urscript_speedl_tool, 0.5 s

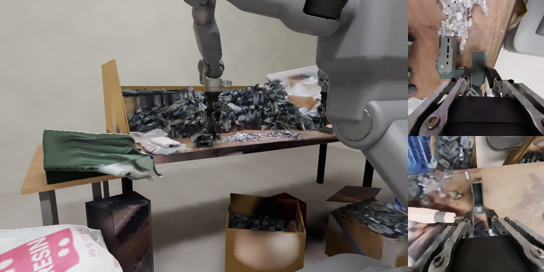R 679 224 1410, -1 100 4, -90 1 -44, 28. L 37 216 1079, 1 100 0, 52 0 -85, 29. Camera 262, 0 20 98, 100 0 0

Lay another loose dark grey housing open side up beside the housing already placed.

speedl(in_tool([-0.003, 0.022, -0.071, -0.08, -0.01, 0.10]), a=5) # right
rq_move(178) # right
speedl(in_tool([0.015, 0.001, -0.070, 0.04, 0.07, 0.12]), a=5) # left
rq_move(255) # left
